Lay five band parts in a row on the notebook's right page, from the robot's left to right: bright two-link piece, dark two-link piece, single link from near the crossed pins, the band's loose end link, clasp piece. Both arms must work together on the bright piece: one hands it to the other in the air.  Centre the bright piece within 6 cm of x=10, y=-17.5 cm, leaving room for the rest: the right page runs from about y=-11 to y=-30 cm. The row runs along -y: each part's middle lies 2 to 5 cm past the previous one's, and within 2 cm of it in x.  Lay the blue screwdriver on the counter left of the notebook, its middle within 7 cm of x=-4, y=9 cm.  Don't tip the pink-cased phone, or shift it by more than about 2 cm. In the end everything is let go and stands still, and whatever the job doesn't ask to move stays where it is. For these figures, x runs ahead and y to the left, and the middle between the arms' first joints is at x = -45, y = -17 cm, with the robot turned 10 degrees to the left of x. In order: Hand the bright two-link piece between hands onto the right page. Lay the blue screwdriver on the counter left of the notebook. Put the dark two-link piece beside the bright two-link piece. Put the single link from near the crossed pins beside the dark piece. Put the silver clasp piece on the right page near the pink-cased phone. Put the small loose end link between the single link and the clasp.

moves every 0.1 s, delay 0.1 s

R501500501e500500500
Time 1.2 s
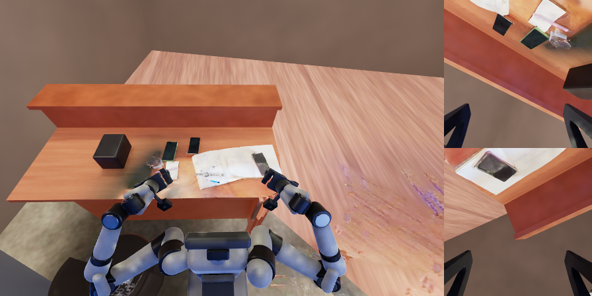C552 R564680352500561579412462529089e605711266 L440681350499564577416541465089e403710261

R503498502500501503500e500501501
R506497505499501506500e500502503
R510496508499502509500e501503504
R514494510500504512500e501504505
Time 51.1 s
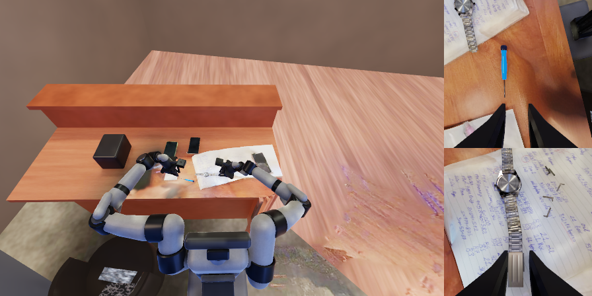C552 R504757399437577509514500599018e589697327 L446739386542590489476499403021e402679305

R500501498500500500494
R499501498
R499501498
R499501498
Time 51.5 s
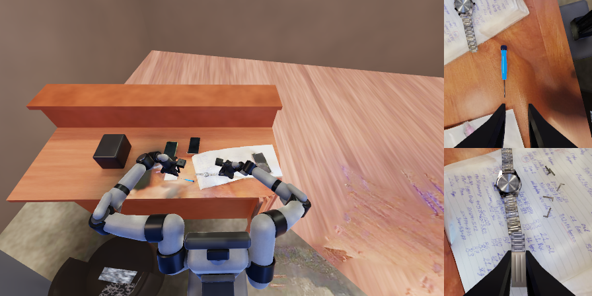C552 R504757399437577509514500599014e589697327 L446739386542590489476499403021e402679305

R500495498499500500506
R500488499
R500483500
R501480502
R501486502
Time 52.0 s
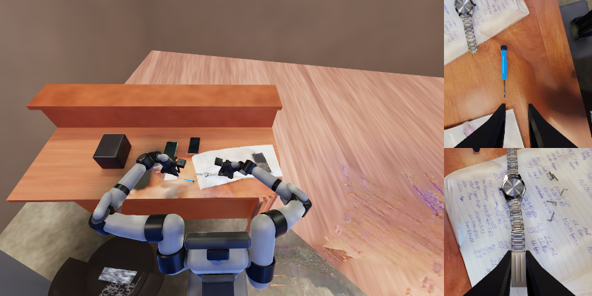C552 R503755398437577508514501599013e589695327 L446739386542590489476499403021e402679305

R501492502
R501496501
R501496501
R501496501
R501496501
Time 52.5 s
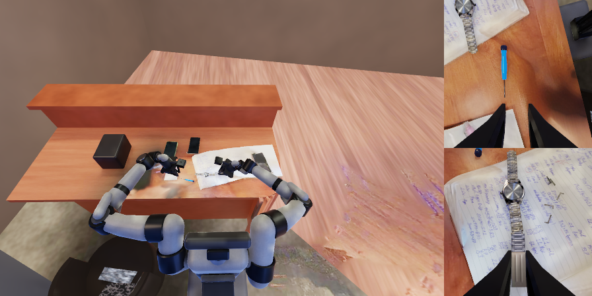C552 R503753398437577508514501599013e589694327 L446739386542590489476499403021e402679305

R501496501
R500497501
hold
hold
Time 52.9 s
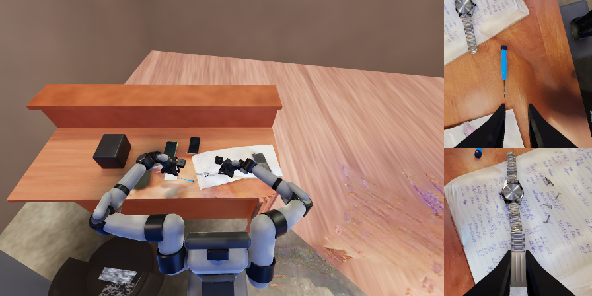C552 R504752398437577508514501599013e590694327 L446739386542590489476499403021e402679305

R512496504500508501500
R525493507500516500500
R537496511501524499500
R540501510500528499500
R541505509499528500500
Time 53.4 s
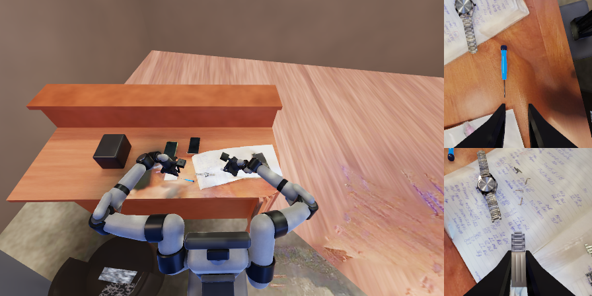C552 R515748403441576527543501590013e594693323 L446739386542590489476499403021e402679305

R541505509499528500500
R542506509499528499500
R540506508499527499500
R539506508499527500500
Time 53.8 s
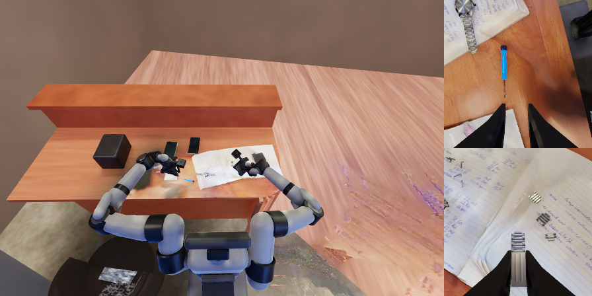C552 R529748407454576546572502570013e598694318 L446739386542590489476499403021e402679305

R538506507499527500500
R530509506500521500500
R523510506500514500500
R517515504500508499500
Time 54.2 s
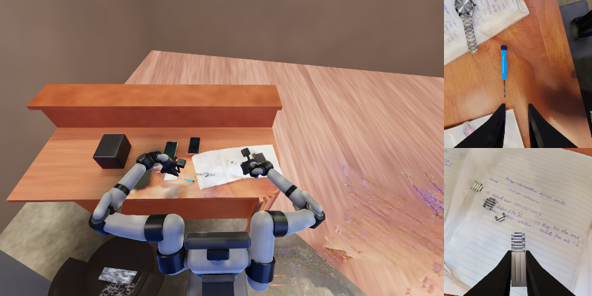C552 R541750410470576557590503544013e600695316 L446739386542590489476499403021e402679305

R515512505501503498500e498485502
R508505508503501499500e498494502
R505506504
R501505501501500500514
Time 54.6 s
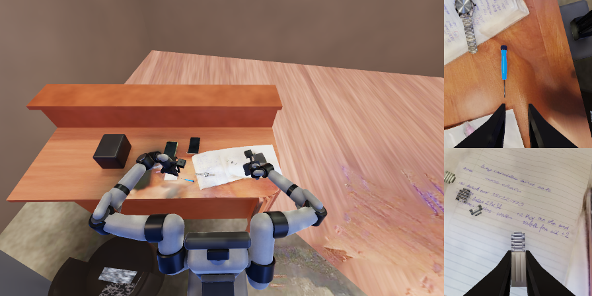C552 R546755412473577558592502539013e599690317 L446739386542590489476499403021e402679305

R502503501501501500510
R502503501500501499506
R501503501
R503503501
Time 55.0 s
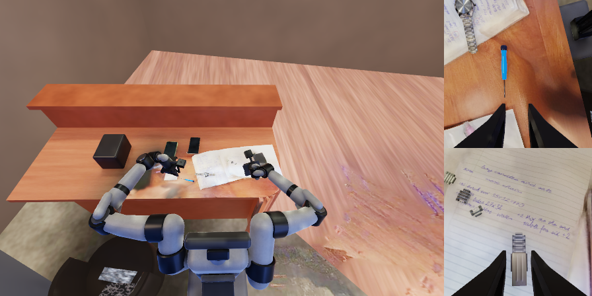C552 R546755412473576559592503539024e599690317 L446739386542590489476499403021e402679305

R502503500
R502496500
R501489500
R500484500
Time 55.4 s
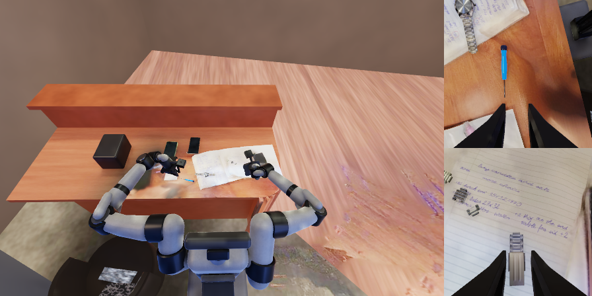C552 R546755412474577558592502539024e599690317 L446739386542590489476499403021e402679305

R499483501
R500489500e500488499
R501494500e500490499
R501497501
